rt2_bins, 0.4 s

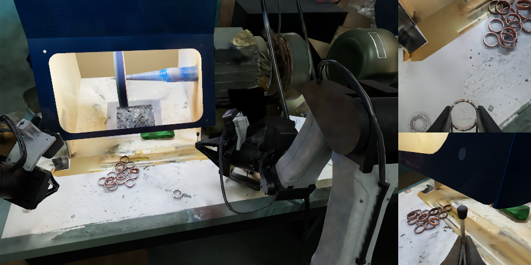R 373 -116 93, 53 84 -14, 81 -55 -20, 2. L 297 206 88, 50 -28 -82, -50 -86 -1, 22. Camera -78 -2 564, 72 -17 -68, -16 -98 7

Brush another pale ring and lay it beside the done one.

0 127 129 134 128 123 130 255 130 132 99 129 123 147 255
